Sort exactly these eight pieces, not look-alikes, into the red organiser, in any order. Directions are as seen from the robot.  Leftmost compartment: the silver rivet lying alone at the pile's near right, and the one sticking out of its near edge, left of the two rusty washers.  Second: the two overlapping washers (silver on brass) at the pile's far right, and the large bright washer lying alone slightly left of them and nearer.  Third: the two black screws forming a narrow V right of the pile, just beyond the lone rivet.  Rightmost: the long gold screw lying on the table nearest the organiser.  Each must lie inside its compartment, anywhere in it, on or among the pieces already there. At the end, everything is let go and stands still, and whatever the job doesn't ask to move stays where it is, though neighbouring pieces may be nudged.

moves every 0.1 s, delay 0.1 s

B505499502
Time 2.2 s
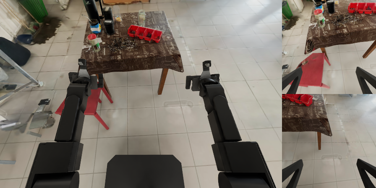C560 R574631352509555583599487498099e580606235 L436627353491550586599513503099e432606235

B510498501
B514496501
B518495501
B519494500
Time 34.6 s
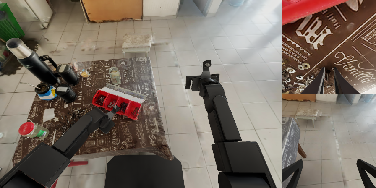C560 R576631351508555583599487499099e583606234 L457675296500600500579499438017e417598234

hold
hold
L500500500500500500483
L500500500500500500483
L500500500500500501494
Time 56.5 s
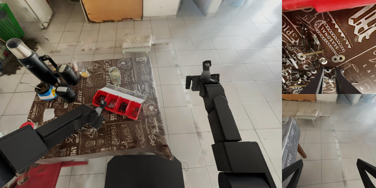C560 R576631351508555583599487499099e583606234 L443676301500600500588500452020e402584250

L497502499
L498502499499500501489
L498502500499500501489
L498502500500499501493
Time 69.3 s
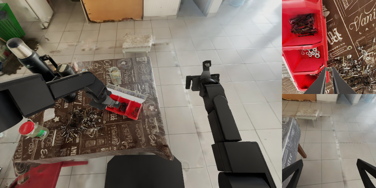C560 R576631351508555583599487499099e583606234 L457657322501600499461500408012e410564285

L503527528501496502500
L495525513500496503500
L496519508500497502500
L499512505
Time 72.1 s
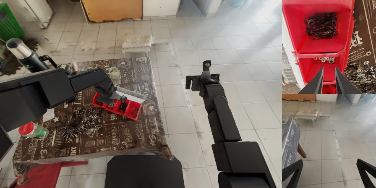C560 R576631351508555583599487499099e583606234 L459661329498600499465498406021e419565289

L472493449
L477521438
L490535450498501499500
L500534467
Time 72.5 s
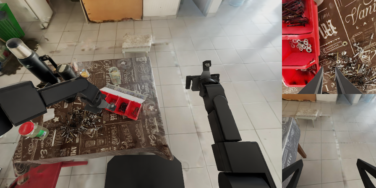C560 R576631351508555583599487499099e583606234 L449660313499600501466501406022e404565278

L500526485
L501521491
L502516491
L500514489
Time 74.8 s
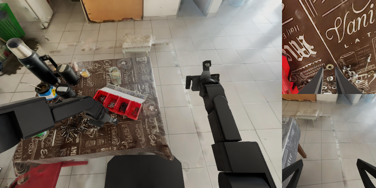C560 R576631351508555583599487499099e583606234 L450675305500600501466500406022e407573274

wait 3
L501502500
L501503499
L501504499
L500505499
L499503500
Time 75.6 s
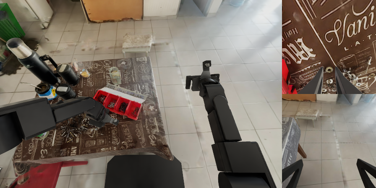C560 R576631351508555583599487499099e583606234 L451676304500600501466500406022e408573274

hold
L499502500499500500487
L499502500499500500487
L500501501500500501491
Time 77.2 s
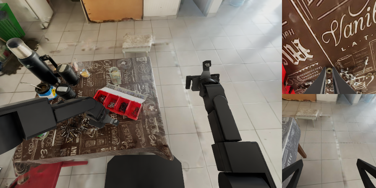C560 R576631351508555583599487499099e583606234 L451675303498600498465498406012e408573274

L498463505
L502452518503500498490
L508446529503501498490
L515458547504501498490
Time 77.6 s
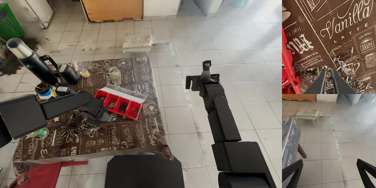C560 R576631351508555583599487499099e583606234 L451663303498600496466495406012e404569274

L517475557504501498490
L519497558
L520509557
L509522539
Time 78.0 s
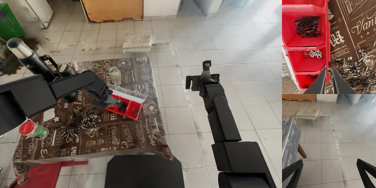C560 R576631351508555583599487499099e583606234 L459656323501600499464500407012e411565284

L500530524
L494527509
L494520503
L496513502
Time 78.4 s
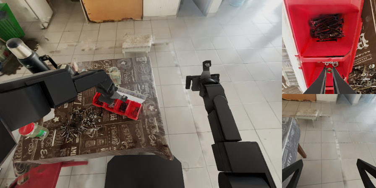C560 R576631351508555583599487499099e583606234 L461666332500600500465500406012e424566292

L498510500
L501506499
L502503498
L501502498
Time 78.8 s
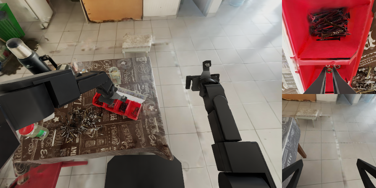C560 R576631351508555583599487499099e583606234 L460668332499600500466500406012e426567293

L501501498
L501501498
L501501498
L502501498
L502501499
hold
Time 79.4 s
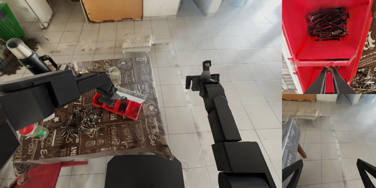C560 R576631351508555583599487499099e583606234 L459669332499600500466500406012e426567293

hold
hold
L501500500500500500514
L501500500500500500506
hold
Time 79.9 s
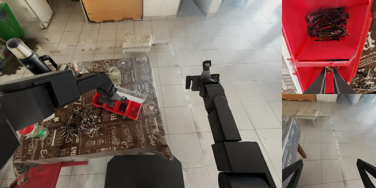C560 R576631351508555583599487499099e583606234 L459669332499600500466500406016e426567292

hold
hold
hold
L500494500
L500488500
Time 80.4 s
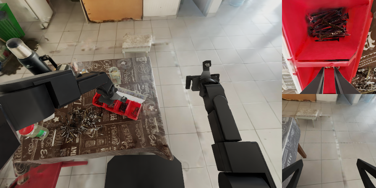C560 R576631351508555583599487499099e583606234 L459669332499600500465499406018e426567292

L499475497
L493465497501498499500
L483465484502497499500
L482469470501497499500
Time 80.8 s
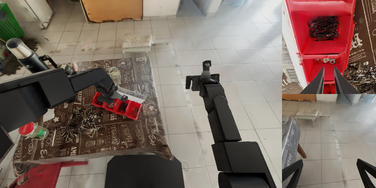C560 R576631351508555583599487499099e583606234 L460660329498600500466499406018e419566289

L480485452499498498500
L480495448500498499500
L480499447500497499500
L481499449500498499500
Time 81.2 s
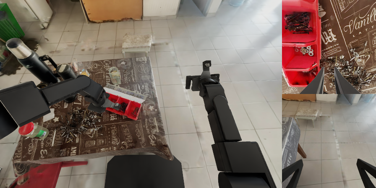C560 R576631351508555583599487499099e583606234 L453655312498600500471499404018e404566276

L484508453500497499500
L487518455500497499500e483509466
L493527466499497500500e495515474
L497531475499496500500
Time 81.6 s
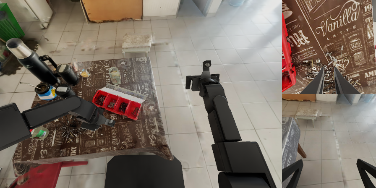C560 R576631351508555583599487499099e583606234 L449661294500600500474500403018e396569264

L497525491501497501500
L500521494499497500500
L499516495
L496513496
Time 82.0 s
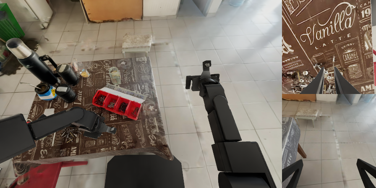C560 R576631351508555583599487499099e583606234 L450669289501600500478500403018e397574260

L495509497
L497507498
L497505498
L497504498
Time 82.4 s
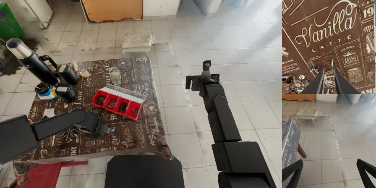C560 R576631351508555583599487499099e583606234 L450671289501600500478500402018e398575260

L496503499
L497503499
L498502499
hold
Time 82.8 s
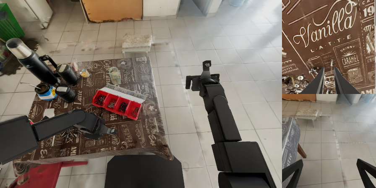C560 R576631351508555583599487499099e583606234 L449672288500600499478499402018e398575260

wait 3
L500502499
L501503498
L501504497
L502505497
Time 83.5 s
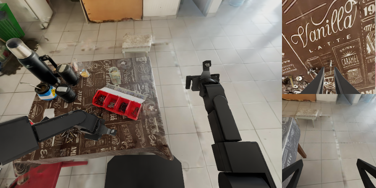C560 R576631351508555583599487499099e583606234 L449673288500600500478499402018e398575260

L501504498
L501503498500500501500
hold
hold
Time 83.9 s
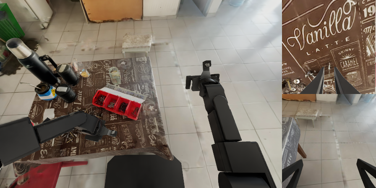C560 R576631351508555583599487499099e583606234 L449674287499600500478499402018e399576259

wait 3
L500501500
L501502500
L501503499
L501504499
L500504499
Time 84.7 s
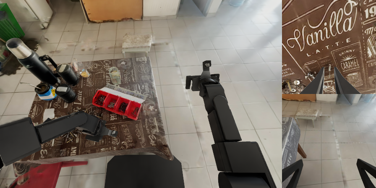C560 R576631351508555583599487499099e583606234 L449675287499600500478500402018e400576259

L500504499
L501503500
L501502499
hold
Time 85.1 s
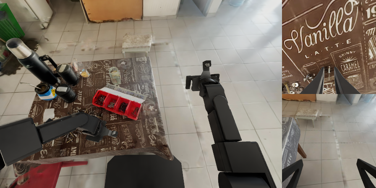C560 R576631351508555583599487499099e583606234 L450676287499600500478499402018e400577260

hold
hold
L500500500500500499482
L500500500500500499482
L499500500500500500494
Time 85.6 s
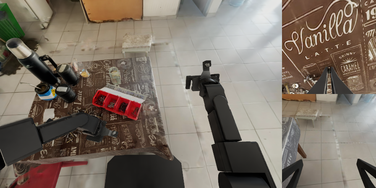C560 R576631351508555583599487499099e583606234 L450676287499600500478499402005e400577260

hold
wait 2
L499497500
L498495500
L501490500
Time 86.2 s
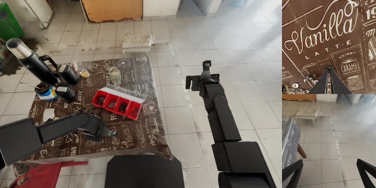C560 R576631351508555583599487499099e583606234 L450676287499600500478500402005e400577259

L501484500
L499474501501495499496
L499465504501489499496
L499456515502483499496
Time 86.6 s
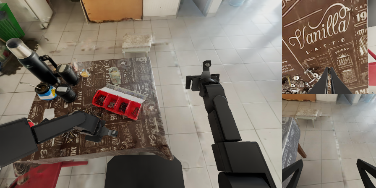C560 R576631351508555583599487499099e583606234 L450670286498600498483498401005e398575258

L500452525502479499496
L500467529503485498496
L499484526503491498496
L498494516502495500496
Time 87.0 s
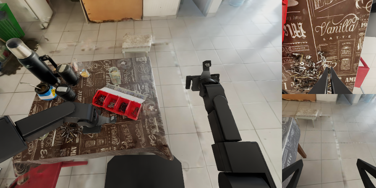C560 R576631351508555583599487499099e583606234 L450657292500600498507498400005e393572255

L498496512
L499496509
L499496509
L499496509
L499496509
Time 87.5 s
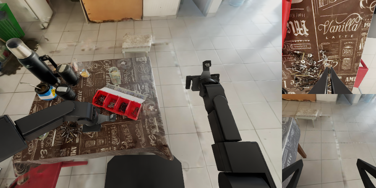C560 R576631351508555583599487499099e583606234 L449656293499600498509498400005e393572255

L499496507
L499498503
hold
hold
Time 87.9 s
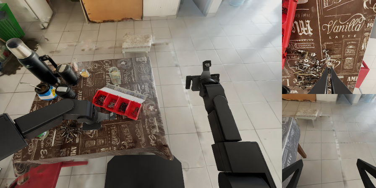C560 R576631351508555583599487499099e583606234 L449656295499600500510500400005e394572256

L500498516500493500496
L499496531500487500496
L498497550501480500496
L499499556500477499496
L497503557500476500496
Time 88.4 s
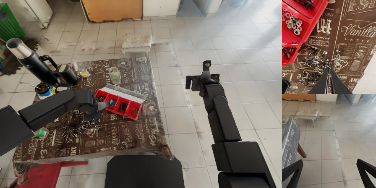C560 R576631351508555583599487499099e583606234 L448654308499600499530499405005e397572261

L495503557500475500496
L495509553499475500496
L495514552499475500496
L497526536499475500496
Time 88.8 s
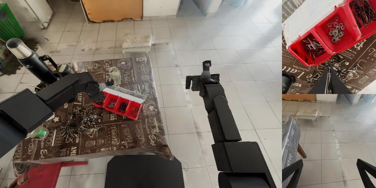C560 R576631351508555583599487499099e583606234 L446655331500600500561501420005e406575270

L498534521499475500496
L498533503497481500496
L499528496497486501496
L500519496498492500496
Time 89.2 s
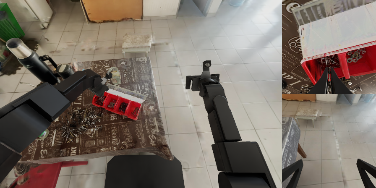C560 R576631351508555583599487499099e583606234 L445663341500600501582501443005e417578277

L502516493
L502511494
L502507495
L504505495
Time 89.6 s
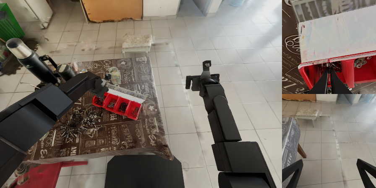C560 R576631351508555583599487499099e583606234 L444667340500600500585500447005e419579278

L505505495
L505504496
L504504496
L502504496
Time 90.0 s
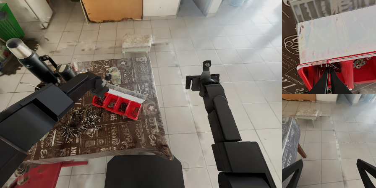C560 R576631351508555583599487499099e583606234 L445667340500600500585500447005e419579278

L501503496
L501502498
hold
hold
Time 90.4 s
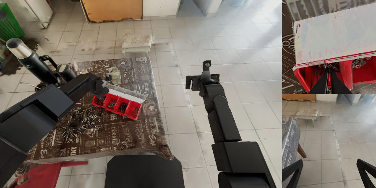C560 R576631351508555583599487499099e583606234 L445668339500600500585500447005e419579277

hold
L500500501500500501514
L500500501500500500508
L501500501500500500506
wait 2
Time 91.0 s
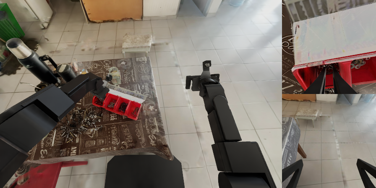C560 R576631351508555583599487499099e583606234 L446668339500600500584500446013e420580278

hold
L499494500
L499488500
L499475498503507499500
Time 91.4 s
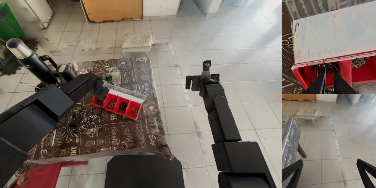C560 R576631351508555583599487499099e583606234 L446667339499600498585500447013e419579277

L495466493504513500500
L488470484505521501500
L492476479506528501500
L493487472506531503500
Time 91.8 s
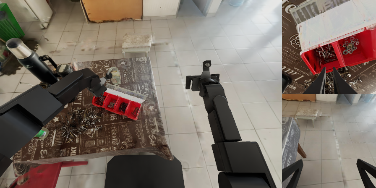C560 R576631351508555583599487499099e583606234 L445656336500600503571502430013e410576273

L493495468505530503500
L492502466504530503500
L493505466504530503500
L495511468504530502500
